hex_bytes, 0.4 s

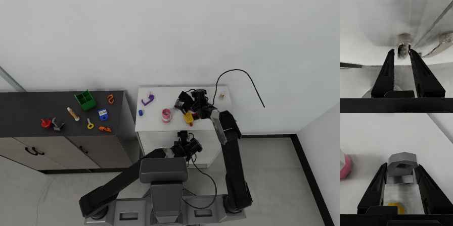R 54 916 620, -71 51 50, 51 -12 85, 44. L 82 1064 447, -2 65 76, 100 1 2, 24. Camera 958, 1 86 52, 100 -1 0

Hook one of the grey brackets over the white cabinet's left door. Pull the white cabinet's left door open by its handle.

8007FE7F880280281AFFF80F7F680180F8197F7FFF
